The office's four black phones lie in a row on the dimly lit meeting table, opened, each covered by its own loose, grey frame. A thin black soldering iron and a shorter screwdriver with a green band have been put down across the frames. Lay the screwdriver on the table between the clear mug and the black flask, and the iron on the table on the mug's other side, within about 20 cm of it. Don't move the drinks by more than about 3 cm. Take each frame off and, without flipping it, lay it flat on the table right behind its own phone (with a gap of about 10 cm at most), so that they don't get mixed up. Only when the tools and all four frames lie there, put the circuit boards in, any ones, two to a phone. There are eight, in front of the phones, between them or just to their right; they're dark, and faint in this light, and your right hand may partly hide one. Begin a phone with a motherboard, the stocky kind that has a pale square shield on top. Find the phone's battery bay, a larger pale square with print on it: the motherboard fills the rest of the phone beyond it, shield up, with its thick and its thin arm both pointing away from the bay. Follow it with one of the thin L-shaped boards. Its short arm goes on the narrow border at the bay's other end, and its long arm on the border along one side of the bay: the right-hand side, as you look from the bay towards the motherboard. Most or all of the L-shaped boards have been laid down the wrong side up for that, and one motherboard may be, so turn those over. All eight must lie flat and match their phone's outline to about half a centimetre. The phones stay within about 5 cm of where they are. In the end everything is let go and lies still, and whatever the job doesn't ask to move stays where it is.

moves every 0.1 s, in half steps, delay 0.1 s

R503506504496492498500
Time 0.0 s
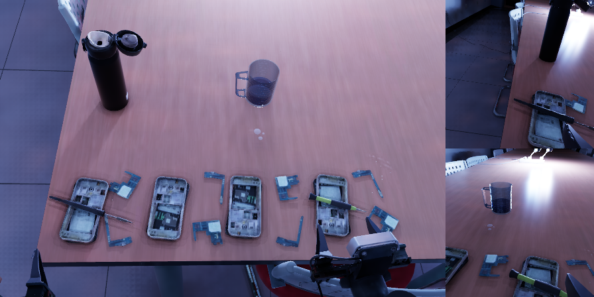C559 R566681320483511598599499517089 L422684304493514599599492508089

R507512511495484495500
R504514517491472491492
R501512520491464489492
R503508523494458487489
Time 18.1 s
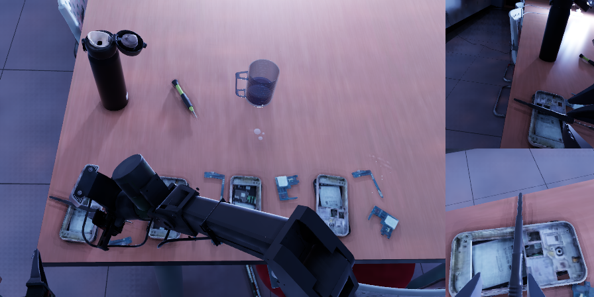C559 R446704334424562519526501597031 L422684304493514599599492508089

R467538518
R476544515500506498500
R486536512
R493530509
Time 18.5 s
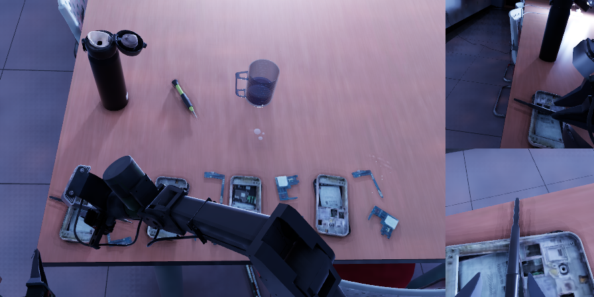C559 R442710336424562520526501596031 L422684304493514599599492508089

R495522505
R498518504
R500516502
R500512502
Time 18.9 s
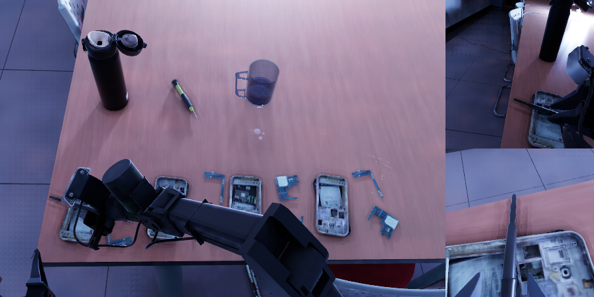C559 R441712337424562521527500596031 L422684304493514599599492508089

R502512502498502498469
R502512502498502498469
R502512502498502498482
R502512502498502498491
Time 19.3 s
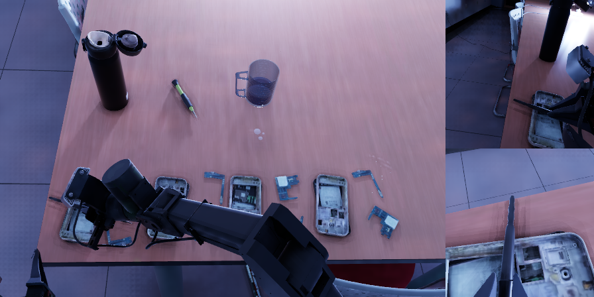C559 R440712337424561521527500596011 L422684304493514599599492508089

R502512502498502498491
R504510501498502498491
R504492501
R504476501
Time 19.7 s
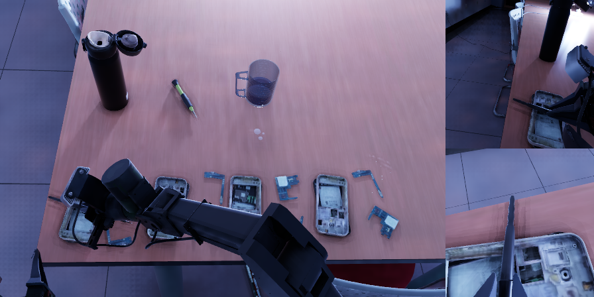C559 R440712337424561521527501596010 L422684304493514599599492508089

R504462499
R502448500
R498452502
R496462501
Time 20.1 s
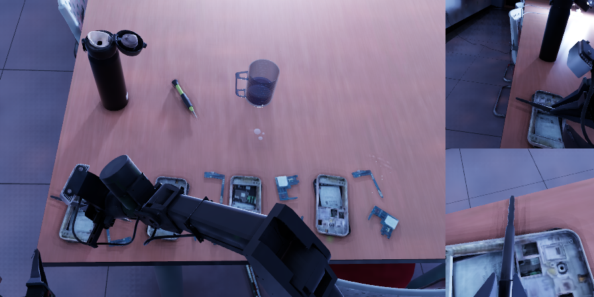C559 R441709337426564521528501596010 L422684304493514599599492508089

R496476499
R496480501
R496478501
R496478501
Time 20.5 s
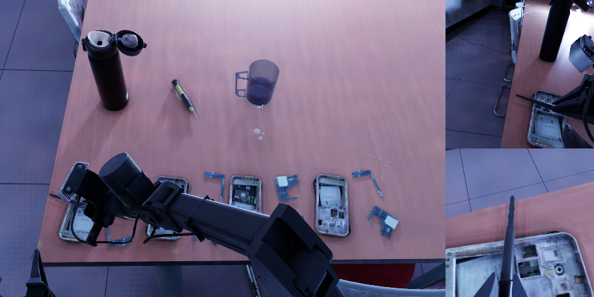C559 R441708337426564521528501596010 L422684304493514599599492508089

R496480501
R496486501
R498492500
R498496500
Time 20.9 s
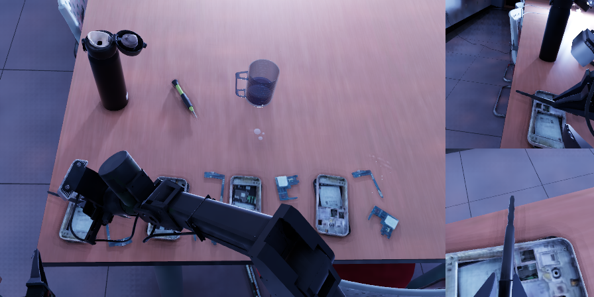C559 R441706337425563521528501596010 L422684304493514599599492508089

hold
hold
hold
R523494507500502500491
R546490516500504500491
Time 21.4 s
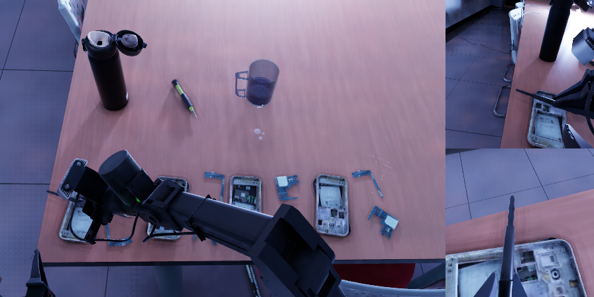C559 R441706337425563521528501596010 L422684304493514599599492508089

R563484524500506500491
R574486536502510500491
R571488529502508500491
R569488527500508500491
